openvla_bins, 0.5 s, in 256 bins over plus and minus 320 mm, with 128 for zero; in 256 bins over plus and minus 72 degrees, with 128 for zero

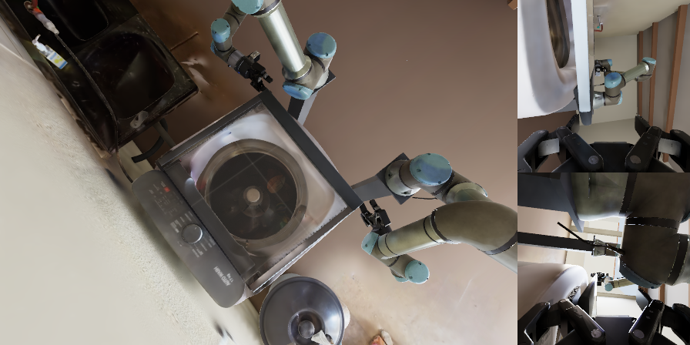R 51 -358 1218, 75 65 -14, 5 -27 -96, 88. L 422 113 1135, -43 -89 12, 13 -19 -97, 88. Camera 1806, 0 -18 -98

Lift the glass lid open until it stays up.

128 128 127 128 129 128 255 132 133 128 128 128 128 255
